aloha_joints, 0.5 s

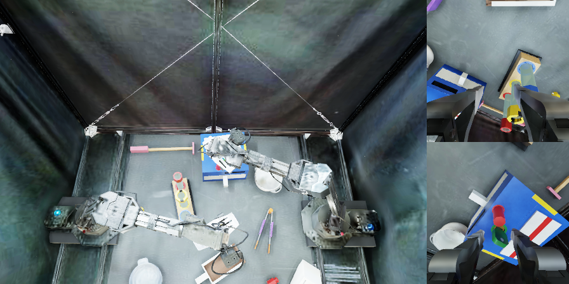R joints -21 28 -29 -11 94 119, 204 -28 192, 17 -13 -98, 76 65 5, 37. L joints -14 30 -35 18 102 45, -42 2 218, 32 4 -95, -52 84 -14, 42. Camera -223 13 1228, 44 -1 -90, 1 -100 2
[-0.236, 0.520, -0.608, 0.308, 1.773, 0.788, 0.70, -0.366, 0.487, -0.514, -0.197, 1.647, 2.074, 0.61]

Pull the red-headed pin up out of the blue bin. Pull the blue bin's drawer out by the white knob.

[-0.066, 0.717, -0.623, 0.521, 1.597, 1.248, 0.69, -0.312, 0.566, -0.586, -0.307, 1.704, 1.971, 0.59]
